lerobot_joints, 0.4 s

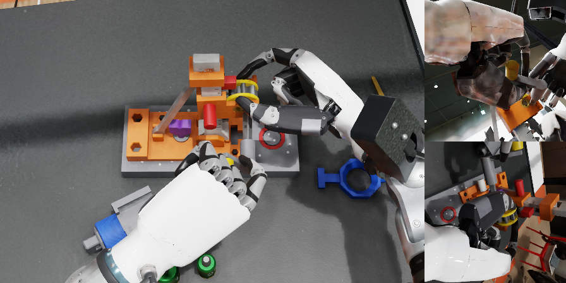R joints -31 -15 -2 33 -3 -8 28, 407 -39 161, 19 97 -17, 98 -19 2, 22, tips 11 86 182, 0 124 182, -11 82 116, -28 85 117, -46 87 119. L joints -47 45 -92 7 63 41 51, 327 -23 154, 79 -49 -37, 14 73 -67, 10, tips 6 -89 181, -4 -117 177, -16 -83 118, -33 -83 117, -51 -87 118. Camera 94 36 769, 39 -5 -92, -14 -99 0
{"right_j1.pos": -31.4, "right_j2.pos": -15.0, "right_j3.pos": -2.0, "right_j4.pos": 33.3, "right_j5.pos": -2.6, "right_j6.pos": -8.2, "right_j7.pos": 28.4, "right_grip.pos": 23, "right_thumb_x.pos": 10.5, "right_thumb_y.pos": 86.4, "right_thumb_z.pos": 182.0, "right_index_x.pos": -0.3, "right_index_y.pos": 123.5, "right_index_z.pos": 182.0, "right_middle_x.pos": -10.7, "right_middle_y.pos": 82.4, "right_middle_z.pos": 116.3, "right_ring_x.pos": -28.1, "right_ring_y.pos": 84.8, "right_ring_z.pos": 117.1, "right_little_x.pos": -46.0, "right_little_y.pos": 87.2, "right_little_z.pos": 119.0, "left_j1.pos": -47.0, "left_j2.pos": 44.9, "left_j3.pos": -92.4, "left_j4.pos": 6.8, "left_j5.pos": 62.9, "left_j6.pos": 41.5, "left_j7.pos": 51.2, "left_grip.pos": 11, "left_thumb_x.pos": 5.8, "left_thumb_y.pos": -88.8, "left_thumb_z.pos": 180.8, "left_index_x.pos": -4.1, "left_index_y.pos": -117.3, "left_index_z.pos": 177.1, "left_middle_x.pos": -15.6, "left_middle_y.pos": -83.2, "left_middle_z.pos": 117.6, "left_ring_x.pos": -33.0, "left_ring_y.pos": -83.3, "left_ring_z.pos": 116.8, "left_little_x.pos": -50.8, "left_little_y.pos": -87.1, "left_little_z.pos": 118.0}

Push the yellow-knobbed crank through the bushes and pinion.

{"right_j1.pos": -31.0, "right_j2.pos": -14.9, "right_j3.pos": -1.7, "right_j4.pos": 32.7, "right_j5.pos": -2.7, "right_j6.pos": -7.7, "right_j7.pos": 28.7, "right_grip.pos": 0, "right_thumb_x.pos": 10.6, "right_thumb_y.pos": 85.5, "right_thumb_z.pos": 182.2, "right_index_x.pos": -0.3, "right_index_y.pos": 122.7, "right_index_z.pos": 181.7, "right_middle_x.pos": -10.7, "right_middle_y.pos": 82.4, "right_middle_z.pos": 116.3, "right_ring_x.pos": -28.1, "right_ring_y.pos": 84.8, "right_ring_z.pos": 117.1, "right_little_x.pos": -46.0, "right_little_y.pos": 87.2, "right_little_z.pos": 119.0, "left_j1.pos": -46.2, "left_j2.pos": 46.1, "left_j3.pos": -93.7, "left_j4.pos": 2.5, "left_j5.pos": 65.8, "left_j6.pos": 46.6, "left_j7.pos": 46.2, "left_grip.pos": 0, "left_thumb_x.pos": 5.8, "left_thumb_y.pos": -88.2, "left_thumb_z.pos": 181.0, "left_index_x.pos": -4.0, "left_index_y.pos": -117.0, "left_index_z.pos": 176.9, "left_middle_x.pos": -15.6, "left_middle_y.pos": -83.2, "left_middle_z.pos": 117.6, "left_ring_x.pos": -33.0, "left_ring_y.pos": -83.3, "left_ring_z.pos": 116.7, "left_little_x.pos": -50.8, "left_little_y.pos": -87.1, "left_little_z.pos": 118.0}
